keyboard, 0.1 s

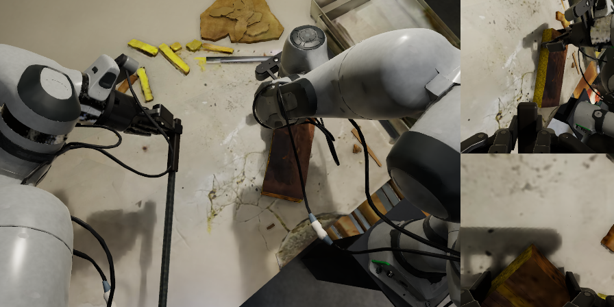R 165 921 430, 3 100 2, 84 -4 54, 90. L -126 705 280, 69 72 -2, 72 -69 -2, 25. Camera 943, 0 95 31, 100 0 0

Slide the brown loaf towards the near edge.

R> d7 s7 e3 L> d9 w5 x25
